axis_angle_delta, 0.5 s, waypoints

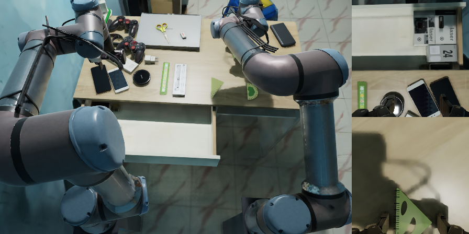R 816 -249 5, -1 0 -100, 61 80 -1, 75. L 520 300 213, 0 0 -100, 3 100 0, 72. Camera -84 -6 997, 45 4 -89, 5 -100 -2

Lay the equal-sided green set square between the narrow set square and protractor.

right position: 0.0 0.0 0.4; rotation: 0.16 -0.98 -0.11 0.2; gripper: 7.4
left position: 0.0 0.0 0.0; rotation: 0.29 0.94 0.15 0.1; gripper: 7.2
